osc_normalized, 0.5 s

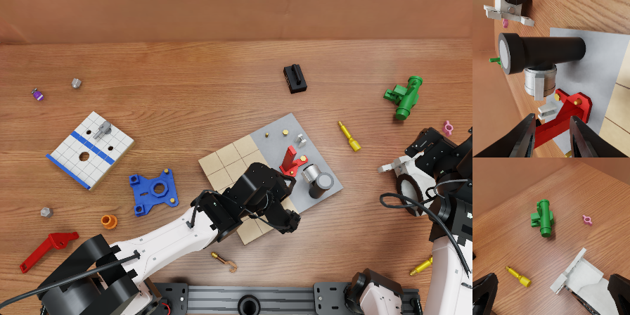R 286 -384 260, 74 -35 -58, -53 -83 -18, 94. L 248 -86 131, 41 -69 -59, -32 49 -81, 29. Camera 25 33 888, 36 0 -93, 0 -100 0

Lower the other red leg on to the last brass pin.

[0.000, 0.000, 0.000, 0.000, 0.000, 0.000, -1.00, -0.053, 0.191, 0.132, -0.050, 0.311, 0.480, 0.35]
